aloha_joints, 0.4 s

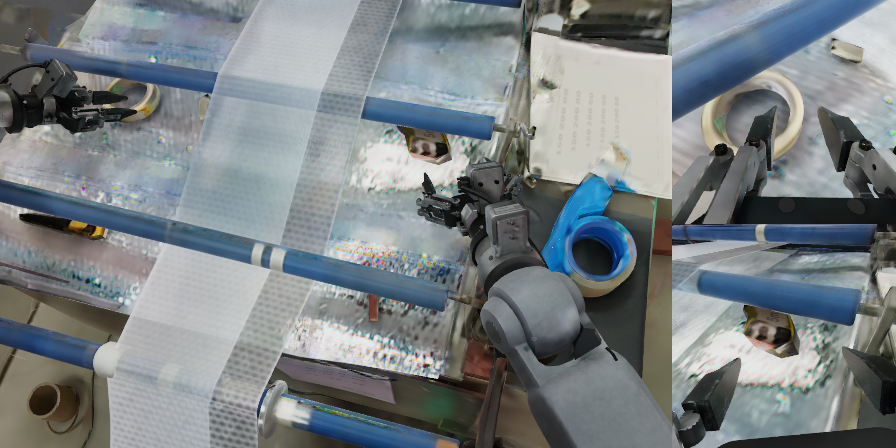R joints -36 41 -6 104 59 -30 15, 637 -157 58, 82 35 -45, 39 -92 0, 88. L joints 0 -43 19 -40 -30 14 61, 708 416 36, 57 -52 -64, -68 -73 0, 36. Camera 196 -168 822, 39 20 -90, 19 -97 -13
[-0.009, -0.744, 0.335, -0.693, -0.525, 0.243, 1.065, 0.40, -0.622, 0.724, -0.103, 1.819, 1.036, -0.530, 0.269, 1.00]

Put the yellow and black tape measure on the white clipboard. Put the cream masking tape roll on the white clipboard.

[-0.031, -0.764, 0.345, -0.653, -0.514, 0.233, 1.086, 0.40, -0.586, 0.717, -0.145, 1.807, 1.062, -0.524, 0.285, 1.00]
